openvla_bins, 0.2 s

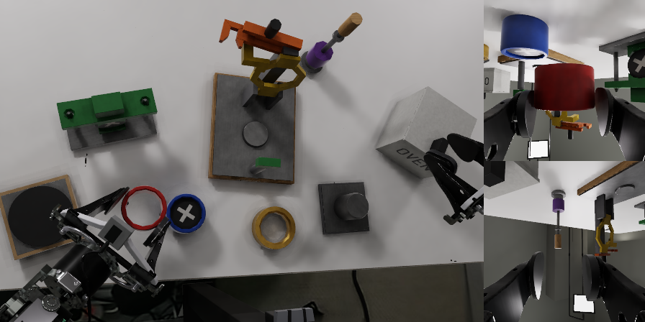R 288 -18 608, -59 -66 46, -80 52 -30, 44. L -137 67 590, 42 -59 69, -77 -63 -7, 62. Camera 707, 25 -17 -95

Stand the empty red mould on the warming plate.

129 127 127 129 129 129 138 83 129 119 133 124 104 137
